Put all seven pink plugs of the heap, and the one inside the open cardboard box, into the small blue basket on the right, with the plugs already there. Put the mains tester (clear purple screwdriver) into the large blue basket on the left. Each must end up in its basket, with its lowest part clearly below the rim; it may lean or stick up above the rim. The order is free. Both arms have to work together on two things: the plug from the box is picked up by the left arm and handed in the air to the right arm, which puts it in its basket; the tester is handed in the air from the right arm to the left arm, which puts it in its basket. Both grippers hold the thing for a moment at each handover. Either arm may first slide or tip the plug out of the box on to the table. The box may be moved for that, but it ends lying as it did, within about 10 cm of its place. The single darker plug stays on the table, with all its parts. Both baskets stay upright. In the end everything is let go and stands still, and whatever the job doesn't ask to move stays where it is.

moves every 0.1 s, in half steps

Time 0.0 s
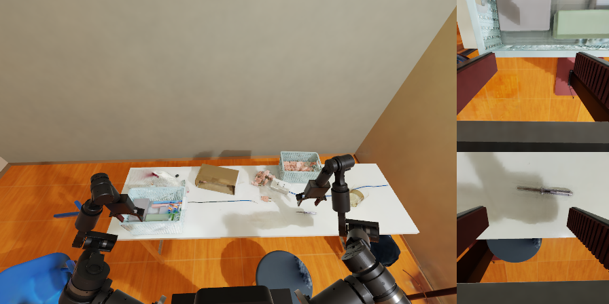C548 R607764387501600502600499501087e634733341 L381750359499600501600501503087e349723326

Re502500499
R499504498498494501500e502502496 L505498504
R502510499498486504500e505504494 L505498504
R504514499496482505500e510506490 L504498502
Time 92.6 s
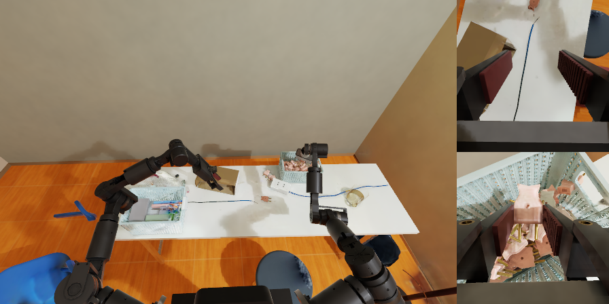C548 R623766469529583548586500449033e603725353 L489733402546588508521499402056e382678356

R562512499e531510495
R535504497
hold
hold
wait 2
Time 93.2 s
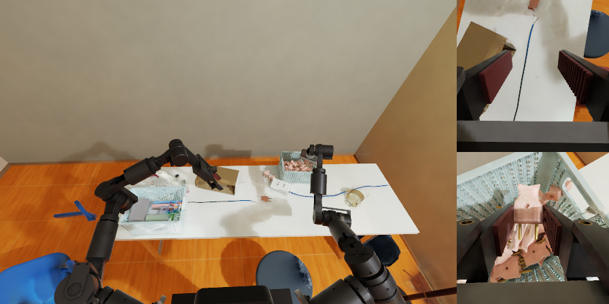C548 R630767469530583548586499448033e606726353 L489733402546588508521499402056e382678356

R500500500500500500540
R500500500500500500540
R500500500500500500539
R498500501500500500520
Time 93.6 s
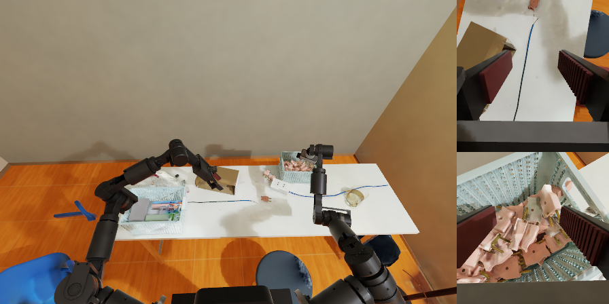C548 R629767469530583548586499448076e606726353 L489733402546588508521499402056e382678356

R500500500500500500508
hold
hold
hold
R455494506500492503500e489492506
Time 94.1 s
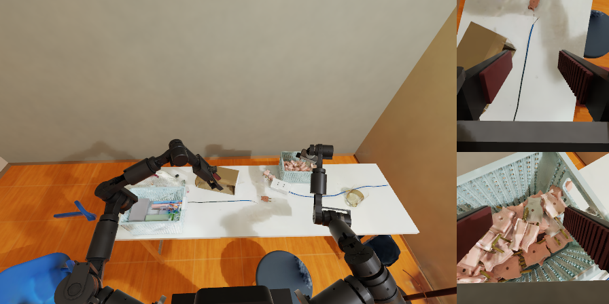C548 R628767469529583548586499449080e604725353 L489733402546588508521499402056e382678356

R347474516494474509500e460468520
R238442512490456513500e431438534
R190414495490446510500e416420535
R222408474492448506500e423422527
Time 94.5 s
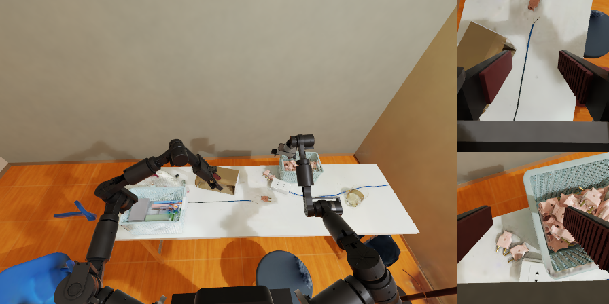C548 R579755469508587548597503477080e594715358 L489733402546588508521499402056e382678356

R318430473495464504500e447444516
R428468486498484501500e478474507
R485494496
hold
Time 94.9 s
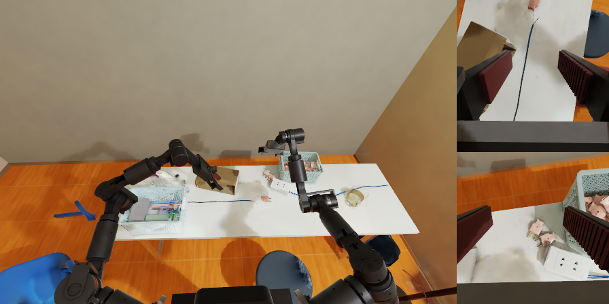C548 R562748467501588548599505489080e588710359 L489733402546588508521499402056e382678356

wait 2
R497552492494494502500e501522492
R490664470483482510500e506570468
R496748444476478518500e514606445
R506716441480486517500e514592448
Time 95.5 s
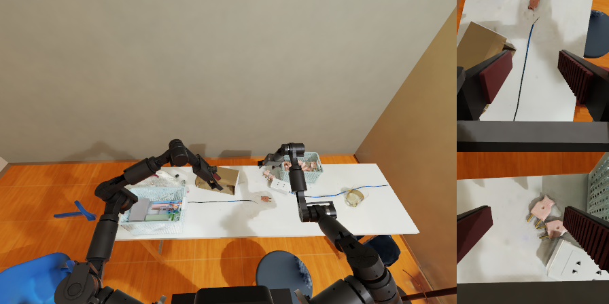C548 R562781460490593537599510501080e589721354 L489733402546588508521499402056e382678356

R507604465489496508500e507544472
R500524490
hold
hold
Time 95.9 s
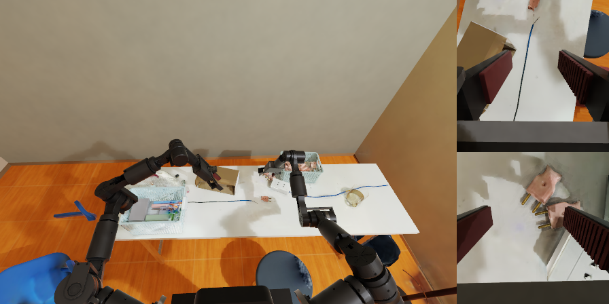C548 R562790457488594533599512501080e590726351 L489733402546588508521499402056e382678356

hold
R500504503
R499510506
R497518510
R496522511
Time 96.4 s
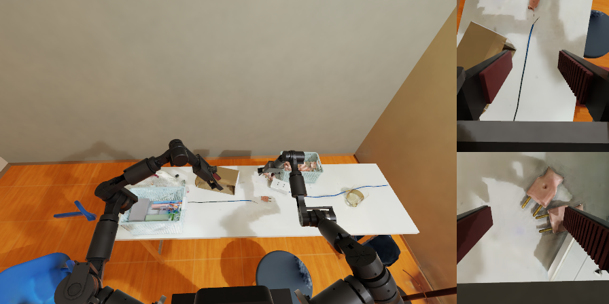C548 R561792458488593534599513501080e590725351 L489733402546588508521499402056e382678356

R496524511501500502500
R496524511
R492522506
R490520503
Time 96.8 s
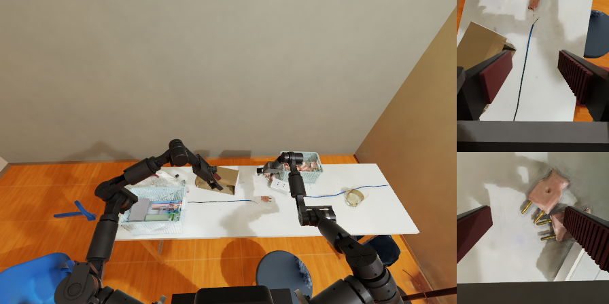C548 R560795461487593535599514502081e589725352 L489733402546588508521499402056e382678356

R484512495
R480506487
R478504484
R477504482
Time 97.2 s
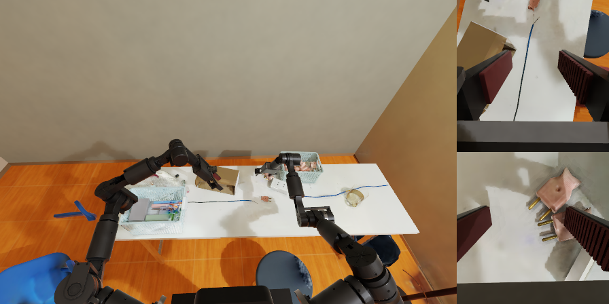C548 R557795460487592536599513502082e587725351 L489733402546588508521499402056e382678356

R476504481
R476504481
R484504489
R486504488
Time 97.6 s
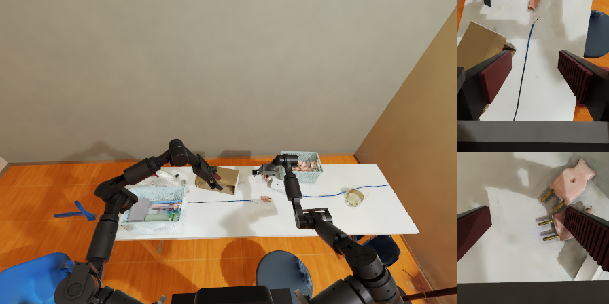C548 R553795458487592536599513502082e585727349 L489733402546588508521499402056e382678356

R485504486
R485504486
R486504488
R486504488
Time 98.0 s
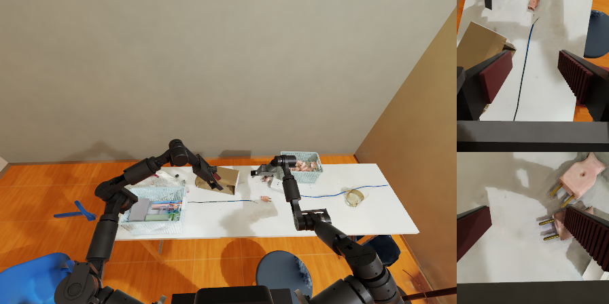C548 R550795456487592536599513502082e584728348 L489733402546588508521499402056e382678356

R486504488
R490504490
R491494492
R492486493
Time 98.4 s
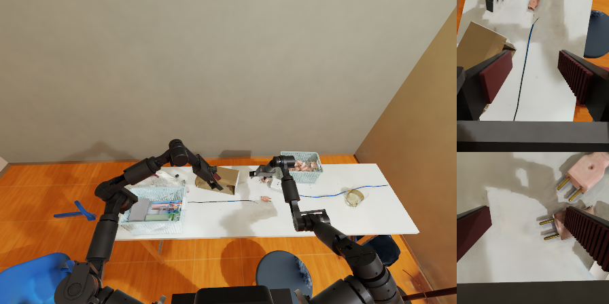C548 R548795454487593535599514501082e583728347 L489733402546588508521499402056e382678356

R496480495
R499474498
R500476500
R500482500
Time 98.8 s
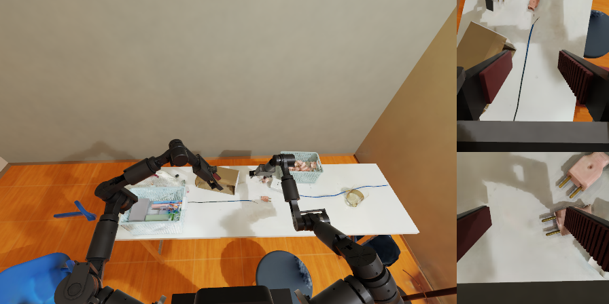C548 R547792453486593534599514502082e583728347 L489733402546588508521499402056e382678356

R501492502
hold
hold
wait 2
R511502502504508492500e495506494
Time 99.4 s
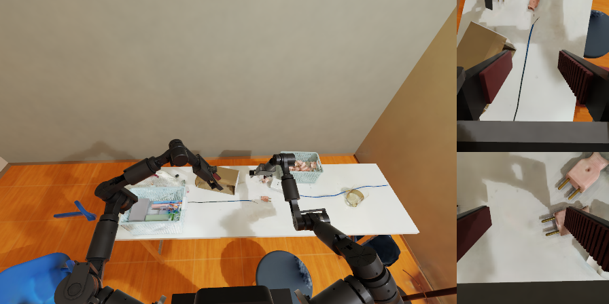C548 R548791453488593535599513500082e583728347 L489733402546588508521499402056e382678356

R533500508513522478500e487514482
R541488515522528469500e479518475
R530480513520520473500e483512480
R509486506510506487500e491506492
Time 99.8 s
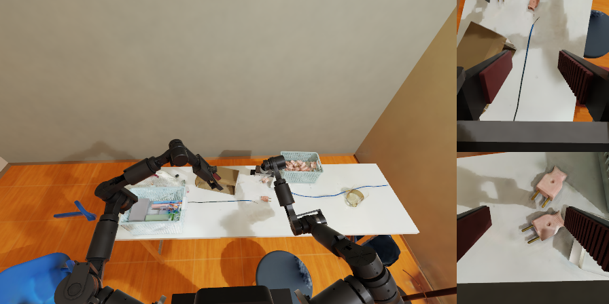C548 R555789455509588546599498484082e580730344 L489733402546588508521499402056e382678356

hold
hold
hold
hold
R504502502503504498500e496504495
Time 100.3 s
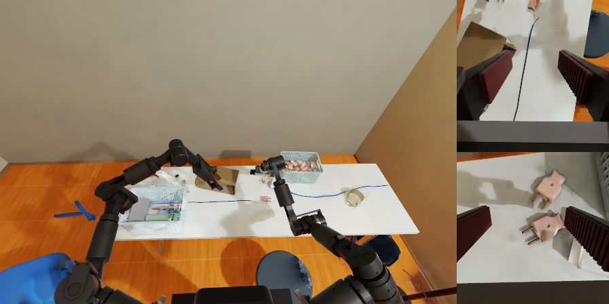C548 R555788456510588547599497484082e579731343 L489733402546588508521499402056e382678356

R516502505512518496500e490514483
R526498508522528493500e483524467
R526492508530530493500e479530458
R518484504528528494500e480526460
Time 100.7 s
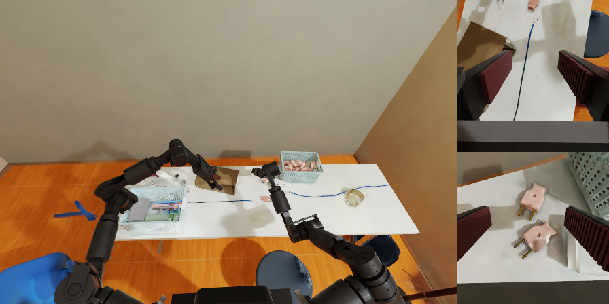C548 R560787458524578558593498463082e577735338 L489733402546588508521499402056e382678356

R508486501519516496500e485516473
R500494500509504498500e493508488
hold
hold
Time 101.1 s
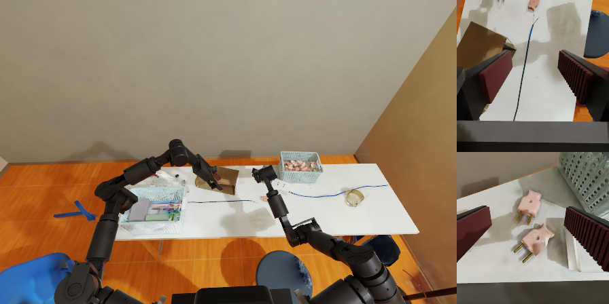C548 R561785458528574561591500459082e575737335 L489733402546588508521499402056e382678356

hold
hold
R502504506500502500500e496494505
R507518520500506500500e492482516
R515534531499510498500e489470526
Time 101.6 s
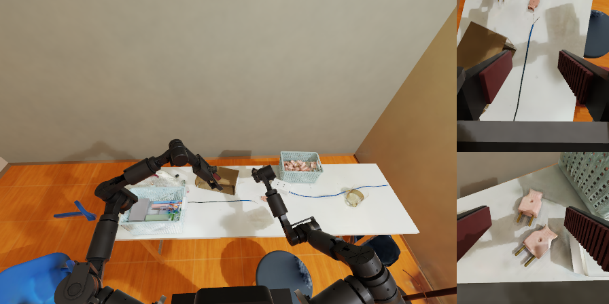C548 R561788460529574560590500457082e574735336 L489733402546588508521499402056e382678356

R517540537499512498500e485460533
R516542535500510500500e485458533
R512536526500508500500e489464528
R506524515e491474519
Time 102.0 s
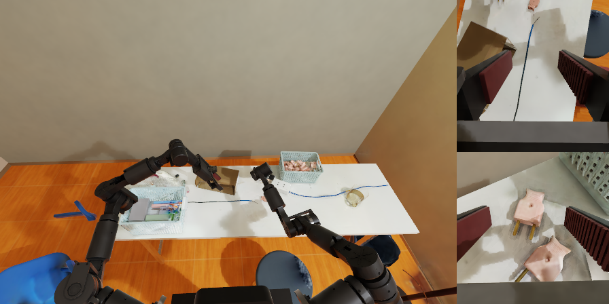C548 R564796466533574558587500450082e572728342 L489733402546588508521499402056e382678356

R503508508e496486511
hold
hold
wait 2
R500500500500500500495
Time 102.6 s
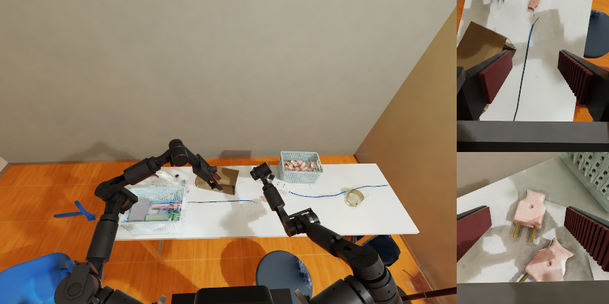C548 R564797467534574558587500450082e572727342 L489733402546588508521499402056e382678356

R500500500500502500495
R500500500500502500492
R500498500500500500492
R500498500500500500492
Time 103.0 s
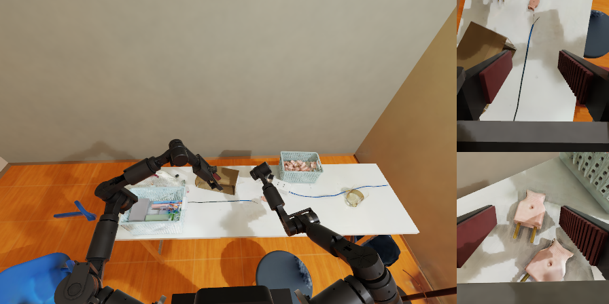C548 R564796467534574558587500450071e571727343 L489733402546588508521499402056e382678356

R500500500500500500492
R500500500500500500492
R500500500500500500492
R500500500500500500492
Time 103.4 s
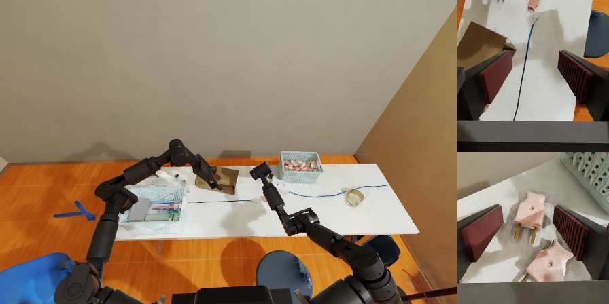C548 R564796467534574558587500450059e571727343 L489733402546588508521499402056e382678356

R500500500500500500492
R500500500500500500492
R500500500500500500492
R500500500500500500492
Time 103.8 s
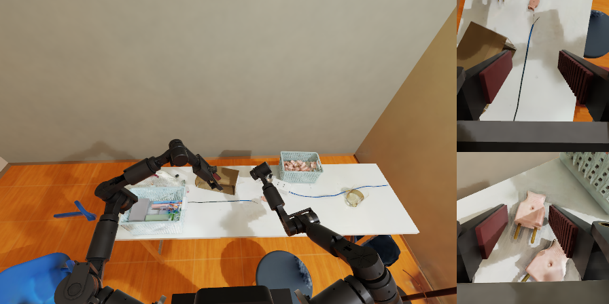C548 R564796467534574558587500450048e571727343 L489733402546588508521499402056e382678356

R500500500500500500492
R500500500500500500492
R500500500500500500492
R500500500500500500492
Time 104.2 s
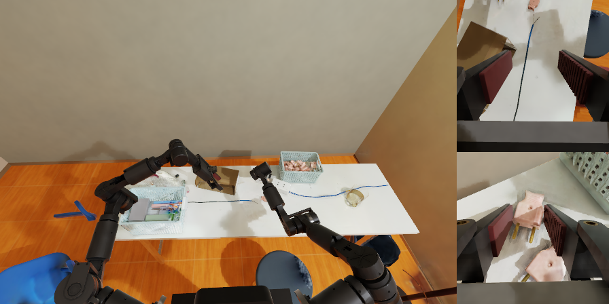C548 R564796467534574558587500450037e571726343 L489733402546588508521499402056e382678356

R500500500500500500492
R500500500500500500495
R506470505500502503495e496492505
R525396517499510508506e491474519
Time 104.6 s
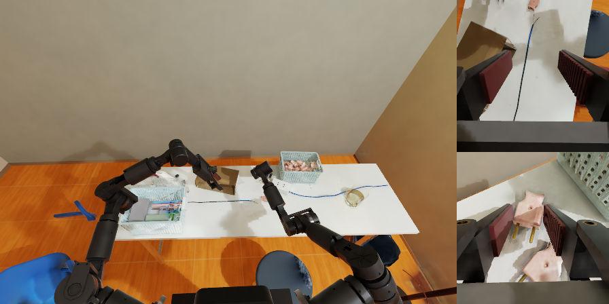C548 R566792467534575557586500449037e571725344 L489733402546588508521499402056e382678356

R546318518497518517500e487452532
R556280508498518524500e486440538
R554302490499514528500e489446533
R537372485499510523500e494464522
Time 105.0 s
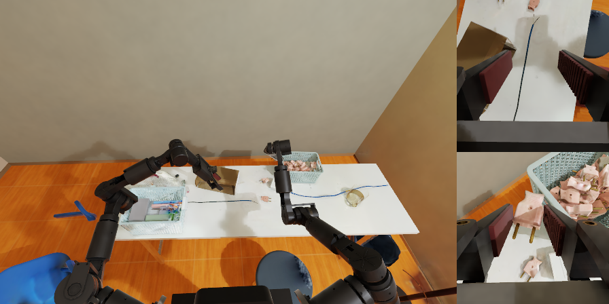C548 R576753468528581552580511440037e569716350 L489733402546588508521499402056e382678356

R514444492501506512500e497482510
R503490498
hold
hold
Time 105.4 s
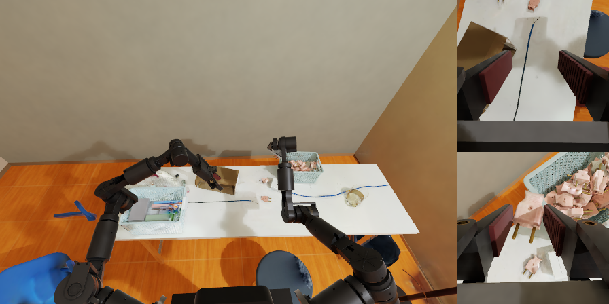C548 R578749467526581552578514439037e570715351 L489733402546588508521499402056e382678356

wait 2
R527512503e518514501
R599542509501498494500e567546503
R684568511502498489500e626582499
R737570504504494482500e668596485
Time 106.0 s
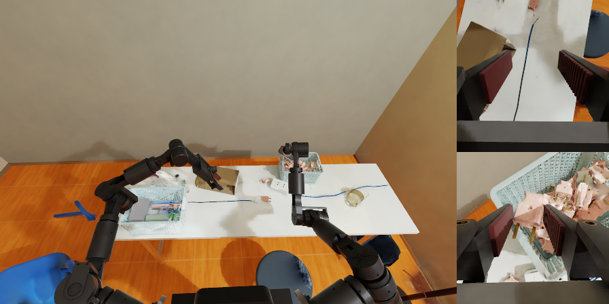C548 R601759468528580553581510442037e585724350 L489733402546588508521499402056e382678356

R737548491505488476500e681586469
R693526482504488475500e659562460
R621510482504490482500e608534468
R553502491501496492500e547514483
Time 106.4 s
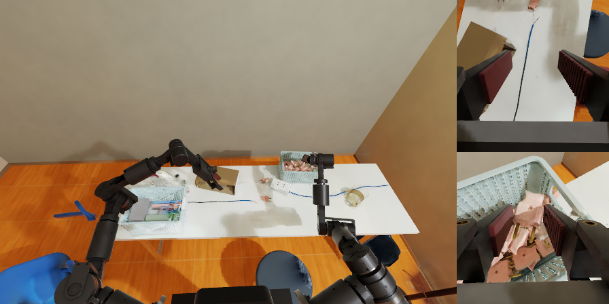C548 R634764465535574557586499449037e612736344 L489733402546588508521499402056e382678356

R513500498
hold
hold
hold
R500500500500500500540
